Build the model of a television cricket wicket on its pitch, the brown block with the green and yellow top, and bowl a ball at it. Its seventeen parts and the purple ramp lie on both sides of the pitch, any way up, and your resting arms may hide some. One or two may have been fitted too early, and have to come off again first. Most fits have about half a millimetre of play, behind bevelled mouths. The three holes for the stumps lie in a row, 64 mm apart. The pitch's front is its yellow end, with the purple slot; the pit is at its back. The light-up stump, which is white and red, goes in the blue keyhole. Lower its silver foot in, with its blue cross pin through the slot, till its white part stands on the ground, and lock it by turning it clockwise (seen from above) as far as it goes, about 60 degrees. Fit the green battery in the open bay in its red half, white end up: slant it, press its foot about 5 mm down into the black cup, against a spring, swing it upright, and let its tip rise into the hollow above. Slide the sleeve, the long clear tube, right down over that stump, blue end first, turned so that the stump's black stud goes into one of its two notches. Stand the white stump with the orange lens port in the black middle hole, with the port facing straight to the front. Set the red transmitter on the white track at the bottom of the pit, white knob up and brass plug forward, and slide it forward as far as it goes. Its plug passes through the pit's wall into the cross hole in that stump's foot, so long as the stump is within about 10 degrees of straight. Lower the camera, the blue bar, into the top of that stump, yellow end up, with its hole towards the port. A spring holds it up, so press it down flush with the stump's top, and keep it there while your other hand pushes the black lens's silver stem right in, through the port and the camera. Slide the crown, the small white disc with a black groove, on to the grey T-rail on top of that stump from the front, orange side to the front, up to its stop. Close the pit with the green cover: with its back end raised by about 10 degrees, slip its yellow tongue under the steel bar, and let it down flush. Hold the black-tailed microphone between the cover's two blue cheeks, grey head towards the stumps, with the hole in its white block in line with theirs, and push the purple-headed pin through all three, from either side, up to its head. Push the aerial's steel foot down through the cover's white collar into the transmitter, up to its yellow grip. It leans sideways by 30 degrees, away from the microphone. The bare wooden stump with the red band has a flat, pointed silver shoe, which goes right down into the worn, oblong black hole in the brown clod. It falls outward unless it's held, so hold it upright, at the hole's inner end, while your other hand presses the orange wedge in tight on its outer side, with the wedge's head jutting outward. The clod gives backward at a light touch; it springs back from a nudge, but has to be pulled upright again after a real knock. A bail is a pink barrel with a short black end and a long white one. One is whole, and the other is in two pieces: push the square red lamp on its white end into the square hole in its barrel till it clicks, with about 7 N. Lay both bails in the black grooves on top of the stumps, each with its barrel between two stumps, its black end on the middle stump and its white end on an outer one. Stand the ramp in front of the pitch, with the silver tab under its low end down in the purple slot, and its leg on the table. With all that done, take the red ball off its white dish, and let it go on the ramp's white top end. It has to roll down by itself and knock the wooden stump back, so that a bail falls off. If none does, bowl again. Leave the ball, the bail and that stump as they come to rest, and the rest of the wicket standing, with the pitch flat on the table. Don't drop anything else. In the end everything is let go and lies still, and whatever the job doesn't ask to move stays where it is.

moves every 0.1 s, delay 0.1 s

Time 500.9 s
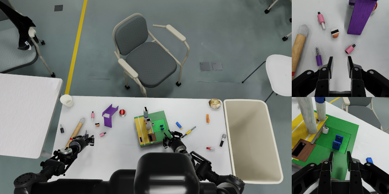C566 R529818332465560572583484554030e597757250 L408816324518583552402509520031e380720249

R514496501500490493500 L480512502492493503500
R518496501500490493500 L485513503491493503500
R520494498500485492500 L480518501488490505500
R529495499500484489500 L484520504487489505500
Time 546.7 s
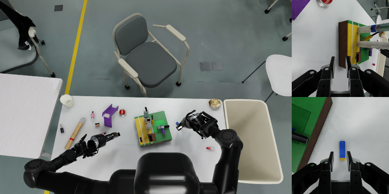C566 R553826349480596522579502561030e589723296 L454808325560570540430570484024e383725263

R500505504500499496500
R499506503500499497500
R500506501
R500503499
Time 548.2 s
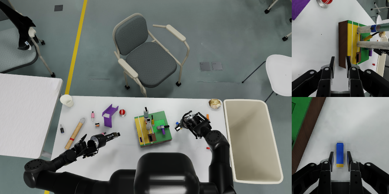C566 R553837351485597521579499562030e578731297 L454808325560570540430570484024e383725263

R497505501
R498505501
R498506502
R497507502
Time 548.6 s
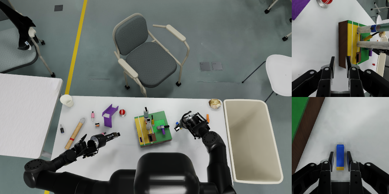C566 R552839351485597521579499562030e575733296 L454808325560570540430570484024e383725263

R497505501
R497503500500500500470
R498501500500500500470
R499500500500500500483
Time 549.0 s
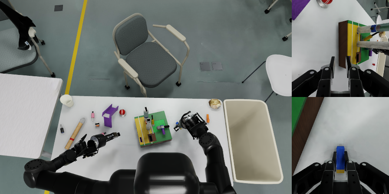C566 R552840351485597521579499562016e573735295 L454808325560570540430570484024e383725263

R499500500500500500486
R499500500500500500486
R499500500500500500485
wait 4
R500488500 L514497498502505500500
R500475500 L529493495504510501500
R502479503 L525493496503508500500
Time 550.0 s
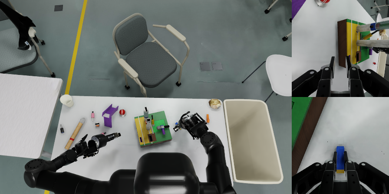C566 R551838350485597520578499562016e574733296 L456808324561570538429569488024e383725263

R503487503502495500490 L525491496503508500500
R501491500504489499490 L530490494505511501500
R502490502504489499490 L534488494505512500500
R502492501504490499490 L533489494504511501500
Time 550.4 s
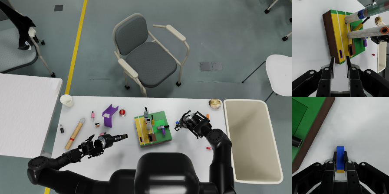C566 R551833351484596522572496569016e580727298 L467804322565568534427568502024e385728267

R501493501505489499490 L535488493505511501500
R501494500504488499490 L538486492505512500500
R502496502502493499490 L524491495503508500500
R501496501503493499490 L524490495504508500500
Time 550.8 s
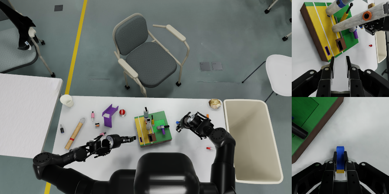C566 R551830351482595524560491580016e583723299 L481800319569567527428567517024e388731272

R501495499505489499490 L529490492505510501500
R502494499504488499490 L537487491505512500500
R503494499504489499490 L537487492505512500500
R501494499505488499490 L538487492506512499500
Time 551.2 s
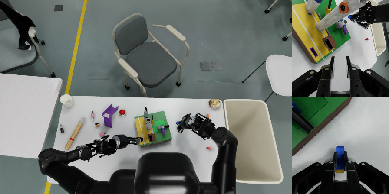C566 R551828350479594527546485588016e585721299 L492797315571567522430564532024e393734277

R501495498505488499490 L538488491506512499500
R501496500503493500490 L524492494503507500500
R502496499503493500490 L526493496504508500500
R502495498504489499490 L532495495506511501500
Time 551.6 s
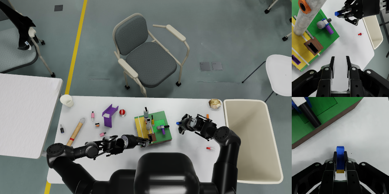C566 R551827349477593528535481592016e586719299 L502794313573566517434562543024e398737283

R502495498505489499490 L535494495506512500500
R501495497506487499490 L534500497506511500500
R502494494507484499490 L534506499506512500500
R502493494507483499490 L522503498503508499500
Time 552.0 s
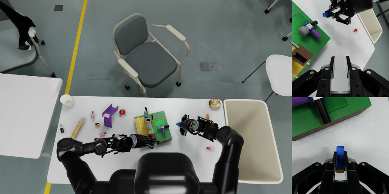C566 R551826347473591531516473595016e588716299 L514794312574566511441556557024e406740290

R503493494507483499490 L509499500
R503494493508483499490 L502499500
R503494492508483499490
R502494491507483499490
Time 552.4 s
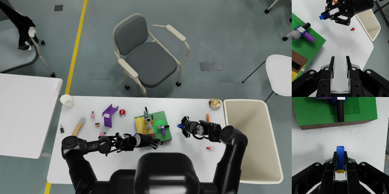C566 R552823344465588533487461591016e591713298 L518795312575565509444556561024e410741292

R502494491508483499490
R502495490508484499490e511497495
R502495489508484499490e511497495 Le501495504
R502495488509484499490 Le501495504
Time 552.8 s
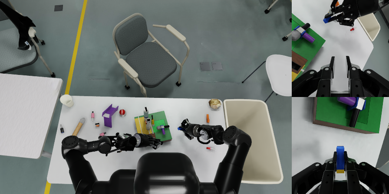C566 R552821340460585534467452581016e594711297 L518795311575565509444556561024e410741292

R502496486509484498490 L500499502
R500495486509484498490
R500495487509484498490
R498495486509485498490
